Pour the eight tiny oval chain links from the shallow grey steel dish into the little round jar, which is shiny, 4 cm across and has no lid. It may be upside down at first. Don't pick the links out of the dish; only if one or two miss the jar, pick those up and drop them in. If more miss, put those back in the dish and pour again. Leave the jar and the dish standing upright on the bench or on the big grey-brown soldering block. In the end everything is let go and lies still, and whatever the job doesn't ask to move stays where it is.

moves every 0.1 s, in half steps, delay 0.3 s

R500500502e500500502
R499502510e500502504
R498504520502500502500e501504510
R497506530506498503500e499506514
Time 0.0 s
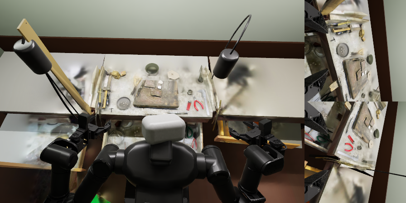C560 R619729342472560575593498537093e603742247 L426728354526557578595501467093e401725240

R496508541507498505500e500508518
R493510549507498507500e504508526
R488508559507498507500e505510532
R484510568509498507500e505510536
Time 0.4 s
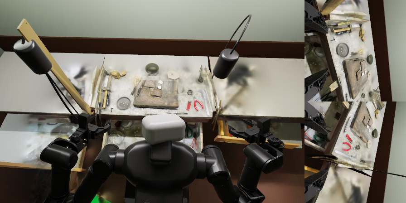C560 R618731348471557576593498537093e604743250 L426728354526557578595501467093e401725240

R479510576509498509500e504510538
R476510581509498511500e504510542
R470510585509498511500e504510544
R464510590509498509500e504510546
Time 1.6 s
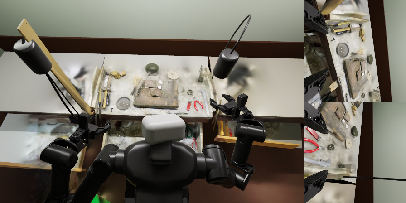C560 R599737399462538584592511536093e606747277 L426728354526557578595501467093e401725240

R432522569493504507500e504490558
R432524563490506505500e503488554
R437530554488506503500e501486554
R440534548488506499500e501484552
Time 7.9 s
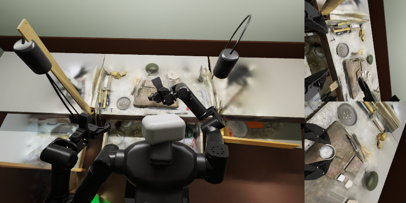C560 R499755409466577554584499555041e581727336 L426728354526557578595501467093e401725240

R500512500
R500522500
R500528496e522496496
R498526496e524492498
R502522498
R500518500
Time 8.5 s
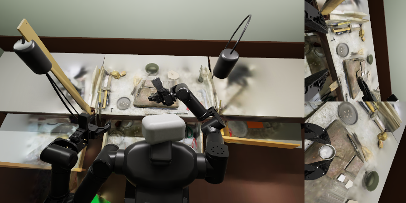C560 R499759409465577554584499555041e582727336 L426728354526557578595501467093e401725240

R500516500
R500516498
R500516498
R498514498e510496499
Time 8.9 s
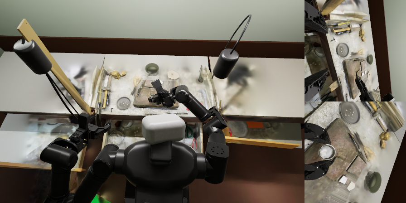C560 R499762409466577554583498555041e585727335 L426728354526557578595501467093e401725240

R498514498e512496499
R500510498
R500508500
R500508500
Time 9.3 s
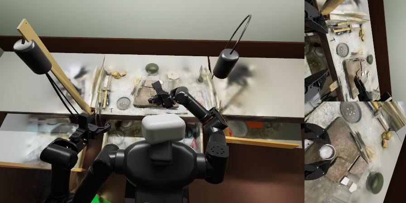C560 R499766409466577554583498555041e586727335 L426728354526557578595501467093e401725240

R500510498
R500508498
R498508498
R498506498
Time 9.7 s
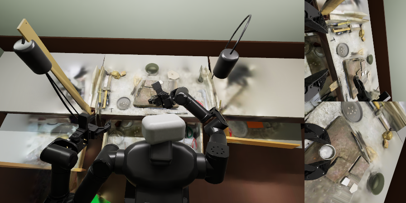C560 R499767409466577554583498555041e586727335 L426728354526557578595501467093e401725240

R500506498
R500506498
R500506498
R498506498
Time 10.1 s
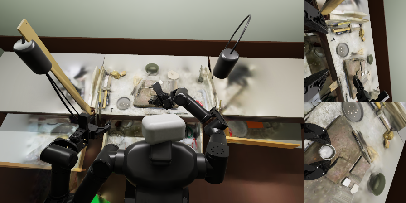C560 R499768409466577554583498555041e586728334 L426728354526557578595501467093e401725240

R498506500
R500506498
R500506498
R500506500e508494501
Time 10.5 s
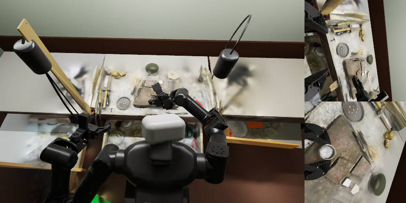C560 R499769409466577554583498555041e587728334 L426728354526557578595501467093e401725240

R498506500e508494501
R500506500
hold
hold
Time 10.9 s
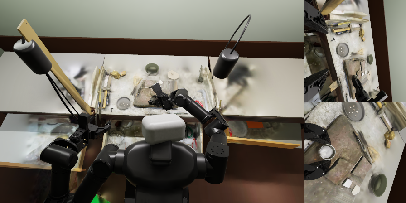C560 R499770409466577554583498555041e587728334 L426728354526557578595501467093e401725240

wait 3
R502504500
R502506500
R500506498
R498506498
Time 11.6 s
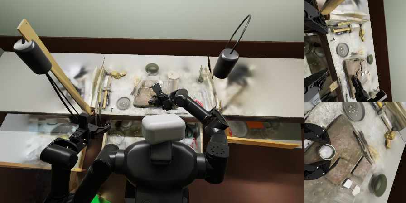C560 R499771409466577554583498555041e587728334 L426728354526557578595501467093e401725240

R498506500
R500506500
R500504498
R500504498
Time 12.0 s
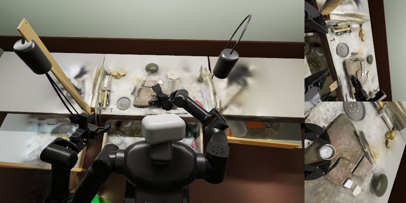C560 R499772409466577554583498555041e588728334 L426728354526557578595501467093e401725240

R498504500
R498504500
R500506498
R498506498
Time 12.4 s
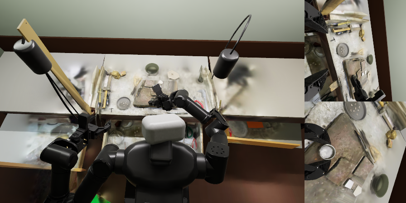C560 R499773409466577554583498555041e588728333 L426728354526557578595501467093e401725240

R500506498
R500504498
R500506498
R500508498
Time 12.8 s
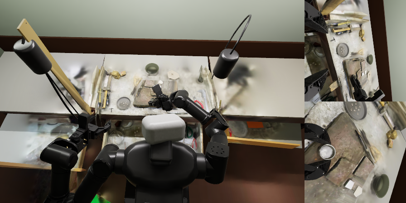C560 R499774409466577554583498555041e588728333 L426728354526557578595501467093e401725240

R500510496
R500512496
R500500500500500500490
R500500500
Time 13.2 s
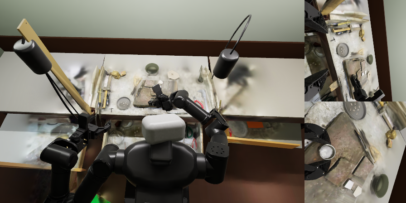C560 R499774410465576555584499555041e588728333 L426728354526557578595501467093e401725240

hold
hold
R500502500500500500519
R500502500500500500519
R500500498500500500515
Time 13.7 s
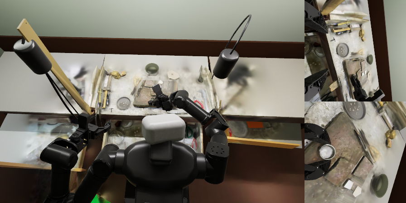C560 R498774410465576555584499555041e588729333 L426728354526557578595501467093e401725240

R500500498500500500506
hold
hold
hold
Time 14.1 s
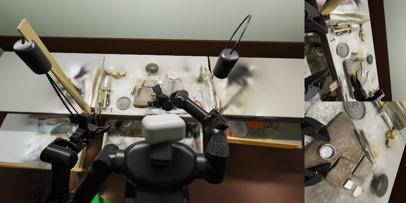C560 R499774410465576555584498555058e588728333 L426728354526557578595501467093e401725240

hold
R508466483
R519434468
R523414470
R523412472
R551418469
R579426468
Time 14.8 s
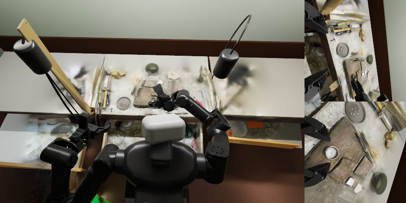C560 R502764404466577554584499555058e592727332 L426728354526557578595501467093e401725240

R596432471
R591432467
R591432467
R593432469
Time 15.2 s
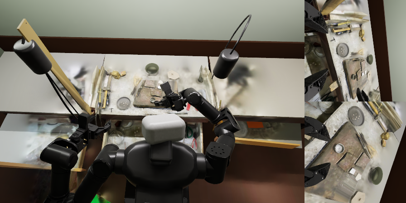C560 R516750396465577554584499555058e603721329 L426728354526557578595501467093e401725240

R593430469
R593430467
R593430467
R593432469
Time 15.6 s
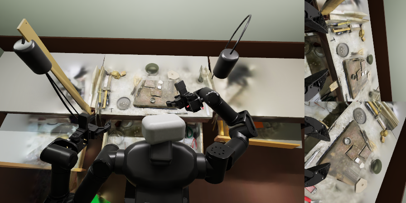C560 R534737388465577554583499555058e618712320 L426728354526557578595501467093e401725240

R555458485
R518486498
hold
hold
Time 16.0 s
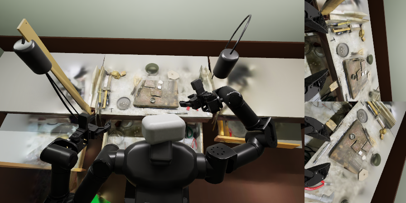C560 R551725383466576555584498554058e629703310 L426728354526557578595501467093e401725240

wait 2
L500500502e496498502
L501498506498502502500e487492507
L503498512498506502500e473482517
L506500520496510504500e464474524
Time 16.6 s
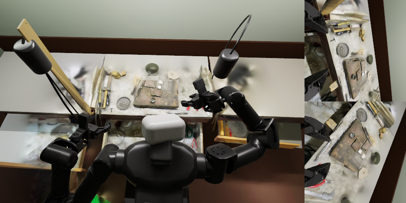C560 R551725382465576555584499555058e630702309 L426728354526557578595502468093e400724241

L508500525494512505500e451464535
L513502529493514507500e444456548
L515506535491516509500e441448558
L520512540487518509500e438438570
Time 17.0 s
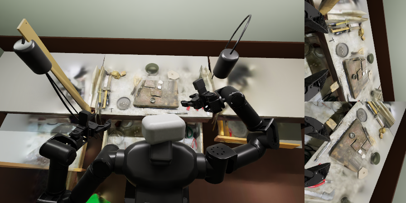C560 R551725382465576555584498555058e630702309 L427728359529560575592504461093e392718248

L522518542485518511500e442432582
L528526544483518514500e448428591
L532534545483518516500e457424601
L534544545482518518500e468422610
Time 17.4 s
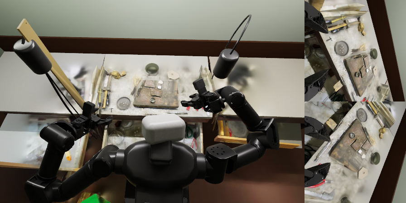C560 R551725382465576555584498555058e630702309 L430729366532567567587507452093e382707260

L534554543480516520500e479422621
L536562541478516524500e494424627
L536568537478516526500e509426632
L533572535481516528500e524434628
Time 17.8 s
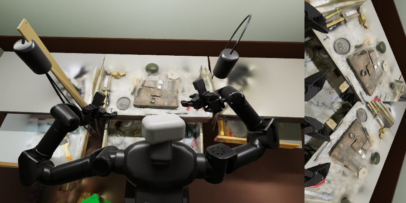C560 R551725382465576555584498555058e630702309 L436737376529578555580512441093e375693281

L531576529481516530500e536442625
L525576526483514532500e550446622
L521572526487514531500e559454613
L518572520489514533500e566464604
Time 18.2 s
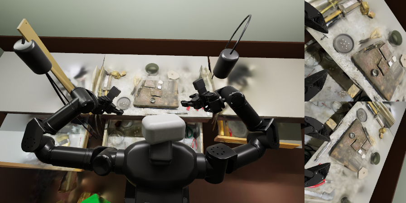C560 R551725382465576555584498555058e630702309 L443751384518589542570518431093e379679306

L512566521493512533500e571472596
L512562517495512529500e572478584
L508554517497512528500e571484570
L506544516498512526500e568490562
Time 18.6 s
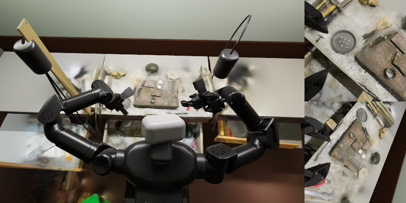C560 R551725382465576555584498555058e630702309 L447764390500594535558529424093e391671327

L507536513498510520500e559494549
L505528512500508516500e548498538
L503520510501506512500e537500527
L500514504501502508500e524500516
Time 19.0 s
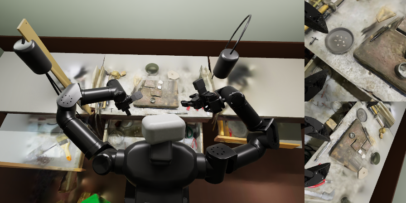C560 R551725382465576555584498555058e630702309 L449773393487593534546537419093e403668340

L498506500e511500507
hold
hold
hold
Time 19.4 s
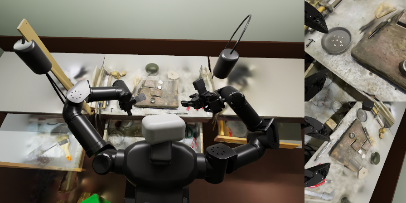C560 R551725382465576555584498555058e630702309 L449775395482592536542540418093e409668344

hold
L500506500500500500460
L500508502500500500460
L500510502498500500460
L500510502498500500460
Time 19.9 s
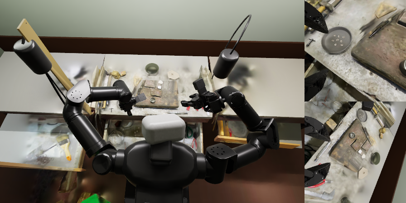C560 R551725382465576555584498555058e630702309 L449776395482592536542540418088e409668344

L500506502500502500466
L500506502500502500477
L500508500500500500488
L500510502
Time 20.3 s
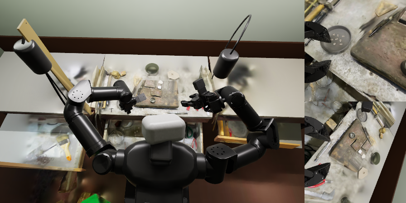C560 R551725382465576555584498555058e630702309 L449777395482592535541540418035e410668345

L500510502
L500506502
L498506502
L498508504
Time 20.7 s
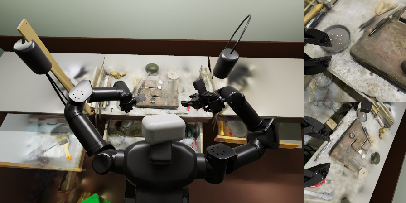C560 R551725382465576555584498555058e630702309 L449779396482592535542540418024e410669345

L498510502
L498510502
L498506502
L498506502
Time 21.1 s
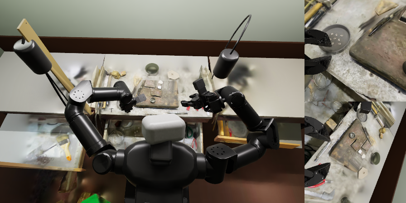C560 R551725382465576555584498555058e630702309 L449780396482592535542540418024e410670345

L500508502
L500510502
L500508502
L500508500
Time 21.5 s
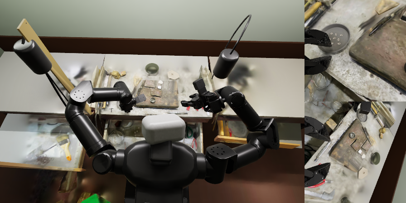C560 R551725382465576555584498555058e630702309 L449781396482592535542540418024e410671345

L500508500
L500508500
L500500500
hold
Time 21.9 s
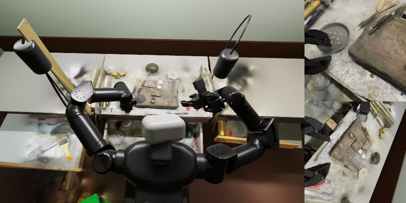C560 R551725382465576555584498555058e630702309 L449782397482592535542540418024e411671346

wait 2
L500500500500500500476
L500500500500500500476
L500500500500500500485
hold
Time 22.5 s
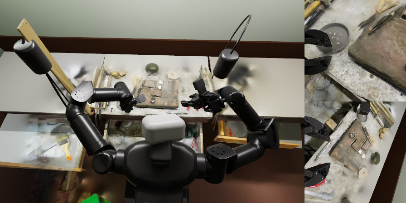C560 R551725382465576555584498555058e630702309 L449782397482592535541540418016e411671346

hold
hold
hold
hold
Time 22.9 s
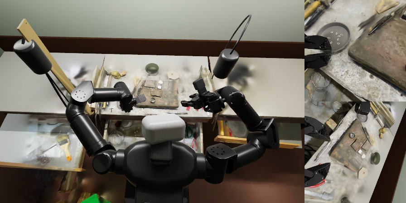C560 R551725382465576555584498555058e630702309 L449782397482592536541540418004e411671346

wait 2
L514474499498500498497
L526446500498498496497
L555430513501498494497
L572434515499498492497
L578438515497498492497
L578436515499496492497
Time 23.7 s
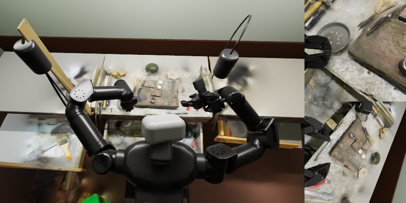C560 R551725382465576555584498555058e630702309 L454775395483593532544536418004e414667346

L578438515499496492497
L576438515499498492497
L578438513499498490497
L577438511499496490497
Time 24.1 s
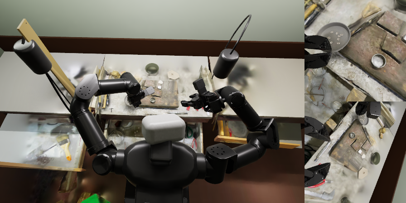C560 R551725382465576555584498555058e630702309 L469764396488595528548530418004e422660348

L575442511497496490497
L573446511497496488497
L553466509494494484497
L535484507492494481497
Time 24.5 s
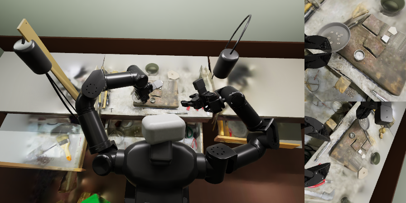C560 R551725382465576555584498555058e630702309 L487752397495597524553523418004e431655349

L523496506492494481497
L523496506492494479497
L525496506492494479497
L525496506492494479497
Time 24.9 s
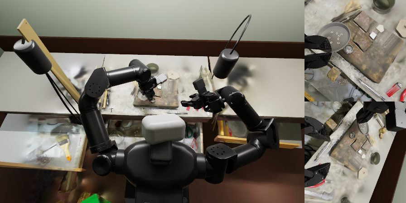C560 R551725382465576555584498555058e630702309 L494749397507598518558510419004e433655350

L525498506492494479497
L525496506492494479497
L525496506492494479497
L523496506492494479497
